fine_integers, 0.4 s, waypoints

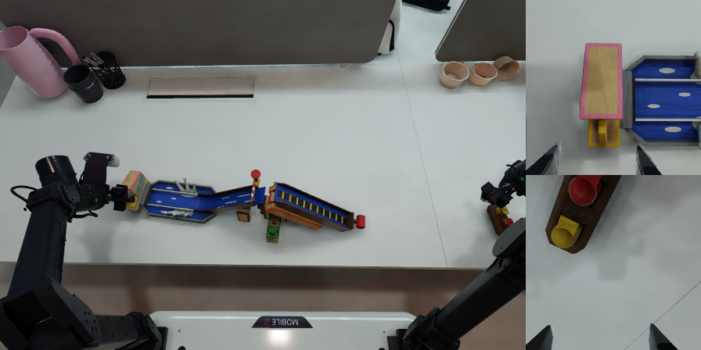R 341 -535 100, 8 3 -100, -55 83 -2, 63. L 337 413 119, 49 -8 -87, -15 -99 1, 49. Camera 2 7 865, 46 4 -89, 1 -100 -4
34136,-53499,9969,-8835,29286,119,6255,33746,41336,11946,29817,-2260,7889,4890

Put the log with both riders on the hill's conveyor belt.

32159,-56018,9469,-5248,30559,193,6246,33717,41439,11849,29845,-2134,7874,4934
